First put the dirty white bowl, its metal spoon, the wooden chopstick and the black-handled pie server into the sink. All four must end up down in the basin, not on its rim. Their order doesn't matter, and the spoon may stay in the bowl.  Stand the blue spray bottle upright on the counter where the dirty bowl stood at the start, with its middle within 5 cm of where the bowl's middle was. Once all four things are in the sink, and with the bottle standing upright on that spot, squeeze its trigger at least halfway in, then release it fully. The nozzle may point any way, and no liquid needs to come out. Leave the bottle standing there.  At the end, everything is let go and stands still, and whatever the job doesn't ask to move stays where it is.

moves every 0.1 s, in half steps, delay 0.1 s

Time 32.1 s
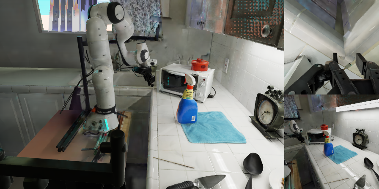C523 R518626592525597507445508583037e449493512

R484486424490508492500
R491486432491506494500
R496486438491506497500e447500477
R495488448492504498500e460500478
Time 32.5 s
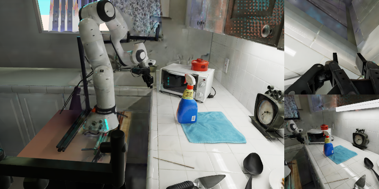C523 R516625582527596501451513586037e438492510

R496492460494502499500
R492494469494502499500
R491496472
R491496475
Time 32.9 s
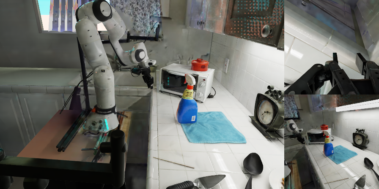C523 R516625576527596498455515588037e434492507

R492496477496500500500
R494494476
R494494480
R494496487
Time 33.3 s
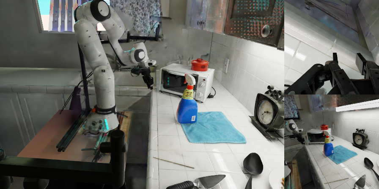C523 R516624573527596496457515589037e433492507

R492498491
R492498495
R492498495
R493498497
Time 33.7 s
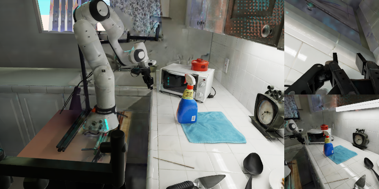C523 R516624572527596496457516589037e432493506

R493498497
R495498496
R496498498
hold
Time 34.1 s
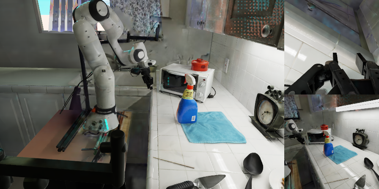C523 R515624571527596496455516588037e431493506

hold
hold
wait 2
R509494473499506503500
R516488444499512506500
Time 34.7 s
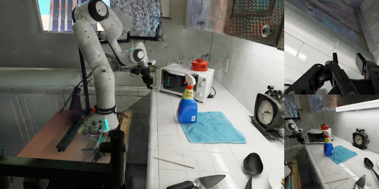C523 R515624571527596495455517588037e430493505

R524482423499514506500
R524478413499514506500
R522476409499516506500
R521476408499516506500
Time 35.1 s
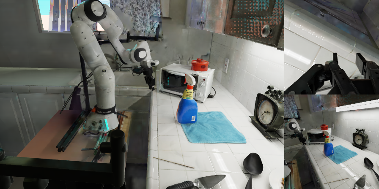C523 R519622560522597493461516591037e427493503

R514482434498512504500
R513484432498512504500
R514484426499512506500
R520482413499516506500
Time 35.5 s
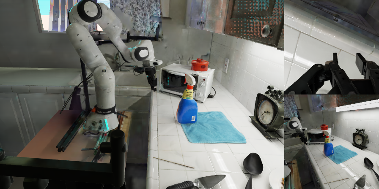C523 R521619549518598491467515593037e423494499

R520484428500512504500
R519484423499512503500
R517484420500514504500
R518484407500516504500
